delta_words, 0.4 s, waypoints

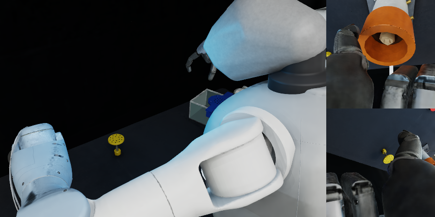R 149 497 993, -4 98 -19, 54 -13 -83, 95, tips -67 -39 198, -70 -150 199, -27 -76 98, -7 -80 92, 11 -87 83. L -349 647 619, 0 100 0, -89 0 47, 92, tips -62 45 198, -65 154 197, -22 76 100, -3 78 94, 16 85 83. Camera 797, 0 55 84, 100 0 0

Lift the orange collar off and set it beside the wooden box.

L down 25 away 1 ccw 1 close 1t500501500i500499500
